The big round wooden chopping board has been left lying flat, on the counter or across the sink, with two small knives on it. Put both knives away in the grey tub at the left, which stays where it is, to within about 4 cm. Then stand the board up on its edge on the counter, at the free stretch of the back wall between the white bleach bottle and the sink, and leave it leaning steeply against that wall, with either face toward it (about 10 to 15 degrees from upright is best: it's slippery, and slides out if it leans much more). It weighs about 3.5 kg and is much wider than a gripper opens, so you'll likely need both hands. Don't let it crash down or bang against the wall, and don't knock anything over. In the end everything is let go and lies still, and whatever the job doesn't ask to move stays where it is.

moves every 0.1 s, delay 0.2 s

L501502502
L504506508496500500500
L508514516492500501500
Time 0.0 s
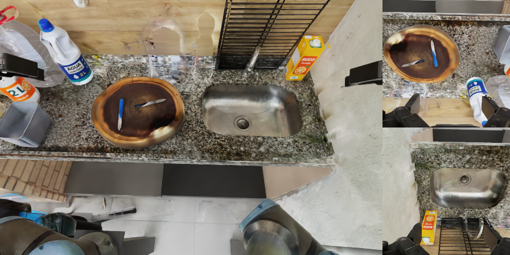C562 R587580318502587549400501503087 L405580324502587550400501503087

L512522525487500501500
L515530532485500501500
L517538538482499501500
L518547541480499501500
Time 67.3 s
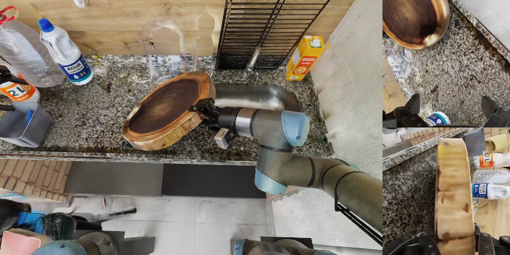C562 R496638334428552547458415531050 L370617339541583538444556439087

R491500489499507499490
R490500488499507498490
R490500488499507499490
R491499489499507499490
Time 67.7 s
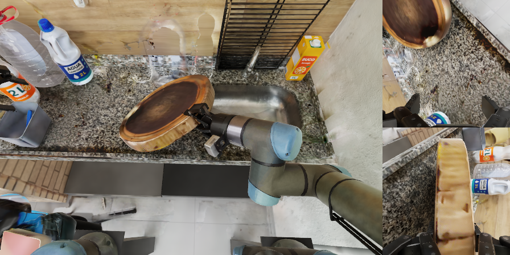C562 R492637330433553552460415535050 L370617339541583538444556439087

R490500490499507499490
R489499491499508499490
R488499490499508499490
R489499491499508499490
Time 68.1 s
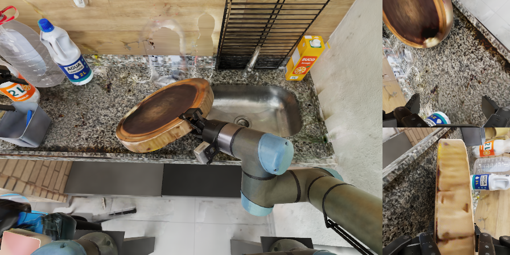C562 R488636326438554557463416539050 L370617339541583538444556439087

R490499492499507499490
R490499493499507499490
R489499494499507499490
R487498494499508499490
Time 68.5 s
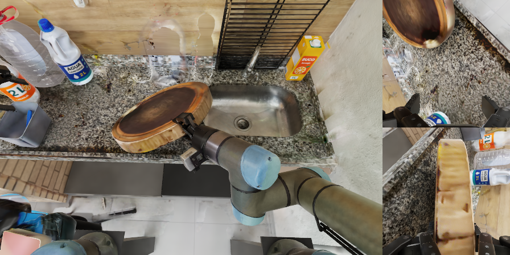C562 R484636323444555562466417544050 L370617339541583538444556439087

R487498494499508499490
R488499495499507499490
R488499498499507499490
R487499501498507499490
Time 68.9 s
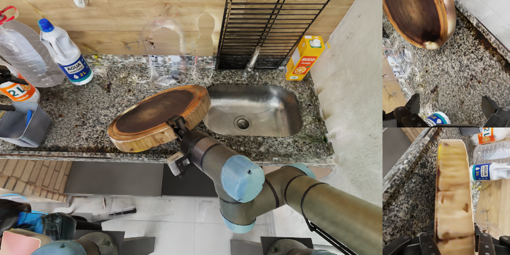C562 R479635320450557566469418548050 L370617339541583538444556439087

R486498502498507499490
R486499502498507498490
R488499501499506498490
R488500504499506499490
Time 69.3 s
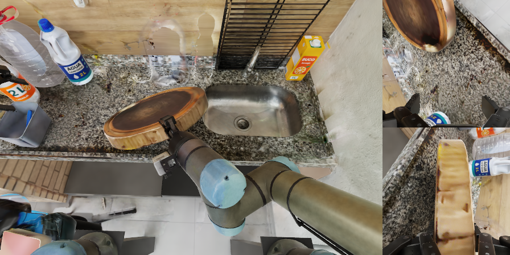C562 R473633320456558568472419552050 L370617339541583538444556439087

R489500506499506499490
R487499507499507499490
R487499507499507499490
R489499506499506499490
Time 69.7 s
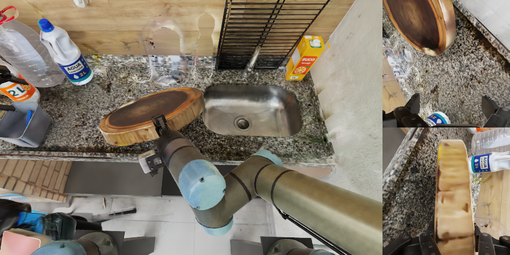C562 R468633321461560570475420555050 L370617339541583538444556439087

R489499508499505499490
R490499509499505499490
R488500510499506499490
R489500510499506499490
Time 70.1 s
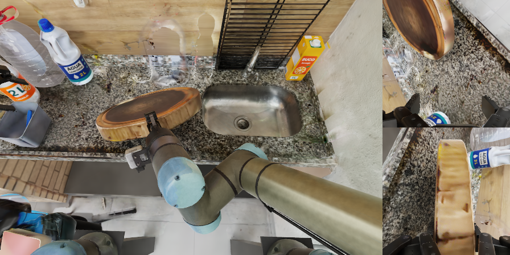C562 R463632324466561572478421557050 L370617339541583538444556439087

R490500509499505499490
R491500510499505499490
R490499510499506499490
R490499512499506499490
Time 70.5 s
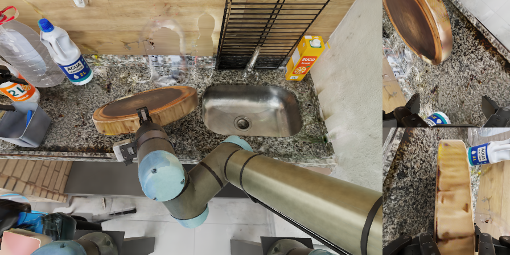C562 R459631327470562572482422560050 L370617339541583538444556439087

R490499512499506499490
R492500511500505499490
R492500511499504499490
R494499513499504499490
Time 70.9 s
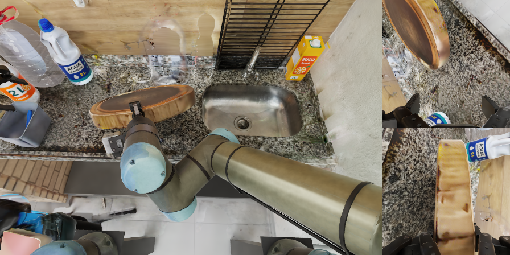C562 R454630331475563573485423562050 L370617339541583538444556439087

R494498515498504499490
R495499515499504499490
R495499513499503499490
R495499514499503499490
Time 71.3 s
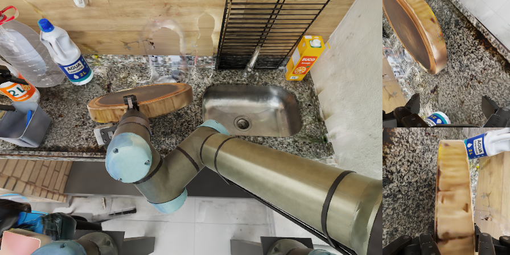C562 R451629335478565573487424564050 L370617339541583538444556439087

R495498515499504499490
R495498516499504499490
R496498516499504499490
R496499514499503499490
